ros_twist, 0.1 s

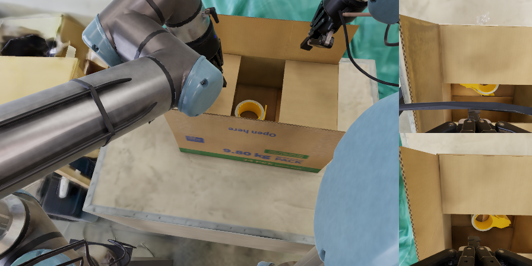R 586 -175 323, 1 30 -95, -100 5 0, 0. L 460 20 325, -2 -30 -95, 100 -5 0, 1. Camera 86 -29 889, 39 13 -91, 14 -99 -8

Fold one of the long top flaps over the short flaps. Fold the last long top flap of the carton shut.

right_twist: {linear: {x: 0.241, y: -0.011, z: 0.011}, angular: {x: 0.00, y: 0.00, z: 0.00}}
right_gripper: {position: 0.000}
left_twist: {linear: {x: -0.253, y: 0.016, z: -0.001}, angular: {x: 0.00, y: 0.00, z: 0.00}}
left_gripper: {position: 0.000}
